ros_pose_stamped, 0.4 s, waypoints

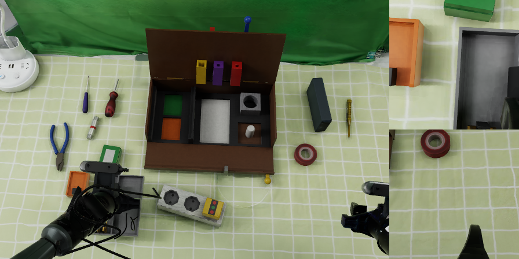R 248 -329 176, 57 1 -82, 1 -100 -1, 47. L 267 216 64, 39 0 -92, 2 -100 1, 11. Camera 11 9 1027, 42 3 -91, 7 -100 0
right_pose: {position: {x: 0.2485, y: -0.3285, z: 0.1757}, orientation: {x: -0.954, y: -0.004, z: -0.298, w: 0.004}}
right_gripper: {position: 0.0472}
left_pose: {position: {x: 0.2665, y: 0.2158, z: 0.0641}, orientation: {x: 0.980, y: 0.011, z: 0.200, w: 0.001}}
left_gripper: {position: 0.0109}

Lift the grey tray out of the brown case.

right_pose: {position: {x: 0.2491, y: -0.3288, z: 0.1736}, orientation: {x: -0.956, y: -0.003, z: -0.294, w: 0.005}}
right_gripper: {position: 0.0485}
left_pose: {position: {x: 0.2579, y: 0.2181, z: 0.0531}, orientation: {x: 0.979, y: 0.006, z: 0.203, w: -0.001}}
left_gripper: {position: 0.0000}
